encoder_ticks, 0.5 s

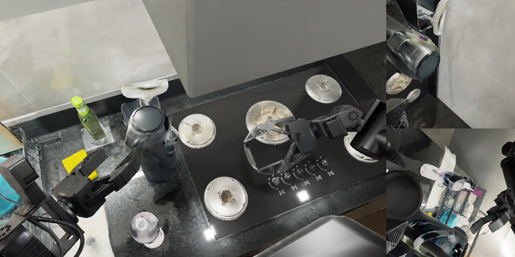R joints -14 -66 41 -87 -33 -45 57, 346 -181 203, 6 95 -30, 92 6 38, 78. L joints 5 41 10 -136 90 52 8, 426 101 318, 61 -74 -30, -54 -66 53, 101. Camera 143 56 861, 44 -17 -88, -37 -93 0
1886,1300,2512,1059,1674,1540,2698,78,2101,2509,2166,502,3067,2641,2134,101

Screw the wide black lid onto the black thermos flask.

1905,1391,2522,1066,1620,1488,2683,38,2212,2445,2195,429,3054,2611,2137,101
